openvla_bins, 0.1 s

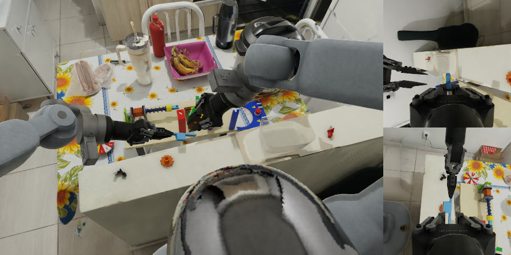R -4 -2 704, -53 40 75, -23 -91 33, 21. L -63 21 731, 82 8 57, -53 50 69, 11. Camera 1019, 0 -53 -85

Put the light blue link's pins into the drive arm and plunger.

128 128 127 128 127 128 54 128 129 128 112 130 115 0
